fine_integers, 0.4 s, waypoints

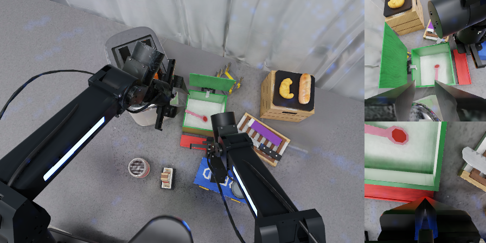R 390 -65 20, 12 10 -99, 19 -98 -7, 0. L 460 56 196, 28 -55 -79, -95 -4 -31, 30. Camera 245 5 797, 25 7 -97, 27 -96 0
39007,-6471,2011,-30376,-2915,-1983,0,45966,5628,19614,19370,-20340,9240,2987

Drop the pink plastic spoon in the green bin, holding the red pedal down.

38810,-6658,1967,-30482,-2821,-1640,0,44871,5241,23375,17726,-22422,11405,2978
